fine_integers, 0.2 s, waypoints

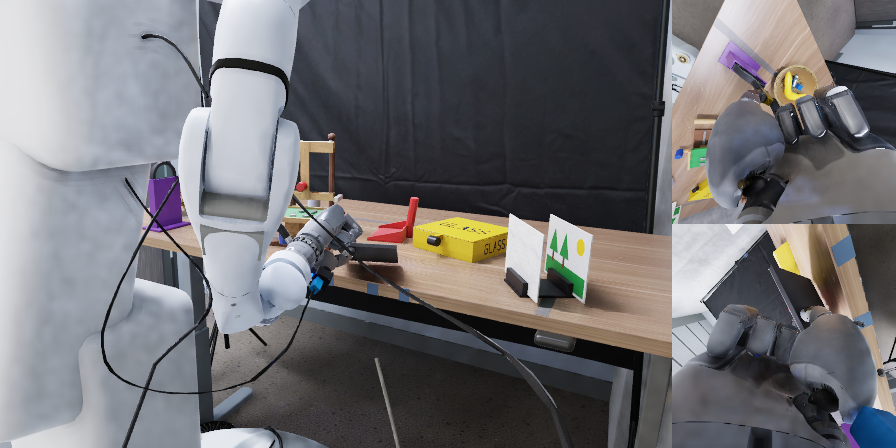R 288 -172 60, 82 -32 -47, -53 -15 -83, 1, tips -39 -163 227, -40 -174 232, -20 -146 137, 1 -147 132, 19 -153 122. L 398 461 246, -2 21 -98, 100 -2 -2, 12, tips -30 159 229, -30 179 230, -8 146 136, 12 148 131, 31 154 121. Camera -554 -615 336, 85 48 -23, 50 -87 1
28775,-17240,6008,-16566,17047,-12947,78,-3931,-16272,22669,-4046,-17425,23221,-2031,-14574,13701,56,-14679,13219,1946,-15342,12186,39797,46068,24648,-21265,-20717,-2032,1194,-3049,15873,22882,-3046,17867,22998,-789,14622,13642,1246,14781,13055,3105,15351,12069

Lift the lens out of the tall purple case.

30540,-16680,8038,-18720,17896,-12463,0,-4008,-16118,22780,-4039,-17408,23216,-2031,-14573,13702,55,-14681,13216,1946,-15342,12186,40834,45309,30530,-21895,-21217,-3105,0,-3046,15869,22884,-3043,17861,22995,-793,14629,13634,1244,14784,13051,3105,15351,12069
